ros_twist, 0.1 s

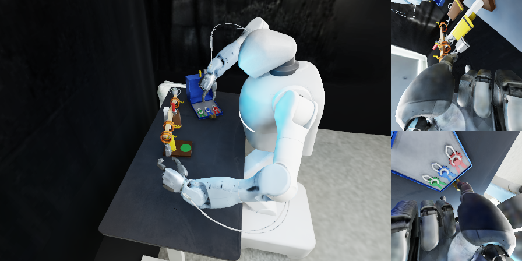R 343 -334 104, -8 15 -98, -89 -45 0, 52, tips -59 -61 200, -56 -123 201, -27 -76 98, -7 -80 92, 11 -87 83. L 499 266 166, 33 -93 -18, 94 34 0, 38, tips -50 73 198, -49 120 198, -22 76 100, -3 78 94, 16 85 83. Camera 309 932 973, 7 -74 -67, -100 -10 0

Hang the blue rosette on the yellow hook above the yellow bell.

right_twist: {linear: {x: 0.000, y: 0.000, z: 0.000}, angular: {x: 0.00, y: 0.00, z: 0.00}}
right_gripper: {position: 0.053}
right_thumb: {thumb_x: 0.000, thumb_y: 0.000, thumb_z: 0.000}
right_index: {index_x: 0.000, index_y: 0.000, index_z: 0.000}
right_middle: {middle_x: 0.000, middle_y: 0.000, middle_z: 0.000}
right_ring: {ring_x: 0.000, ring_y: 0.000, ring_z: 0.000}
right_little: {little_x: 0.000, little_y: 0.000, little_z: 0.000}
left_twist: {linear: {x: 0.000, y: 0.000, z: 0.000}, angular: {x: 0.00, y: 0.00, z: 0.00}}
left_gripper: {position: 0.041}
left_thumb: {thumb_x: 0.000, thumb_y: 0.000, thumb_z: 0.000}
left_index: {index_x: 0.000, index_y: 0.000, index_z: 0.000}
left_middle: {middle_x: 0.000, middle_y: 0.000, middle_z: 0.000}
left_ring: {ring_x: 0.000, ring_y: 0.000, ring_z: 0.000}
left_little: {little_x: 0.000, little_y: 0.000, little_z: 0.000}
